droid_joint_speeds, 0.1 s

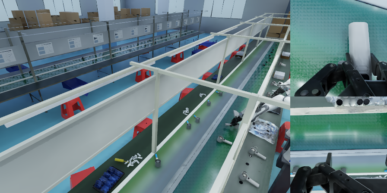R joints -4 -62 -7 -161 -2 125 -8, 345 -273 393, 45 1 -89, 2 100 2, 88. L joints -58 42 40 -124 -12 176 140, 639 82 47, 46 21 -86, 35 -94 -4, 35. Camera 415 2119 1449, 54 -68 -49, -78 -62 0

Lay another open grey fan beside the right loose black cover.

[0.00, 0.00, 0.00, 0.00, 0.00, 0.00, 0.00, 0.00, -0.32, -0.02, 0.33, -0.23, -0.10, -0.17, -0.57, 1.00]
